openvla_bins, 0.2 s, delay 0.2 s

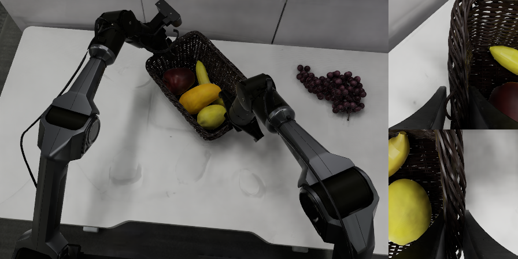R 104 -14 911, -8 29 95, 61 77 -18, 15. L -70 -222 993, 43 9 90, 63 69 -37, 18. Camera 937, 0 -37 -93

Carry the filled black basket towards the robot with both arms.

128 128 128 128 128 128 0 128 128 128 128 128 128 0
